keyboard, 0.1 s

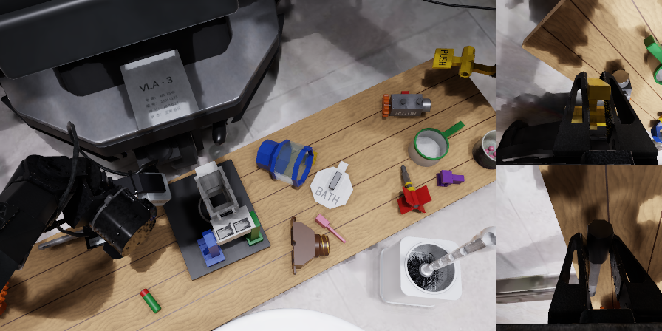R -219 722 174, -9 100 -3, 32 0 -95, 17. L 405 662 412, -18 98 6, -28 0 -96, 12. Camera 912, 0 94 35, 100 0 0

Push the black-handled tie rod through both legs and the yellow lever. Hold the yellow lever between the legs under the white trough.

R> d1 r2 s2 i1 e6 l2 x17 L> a2 r23 s4 e1 x12
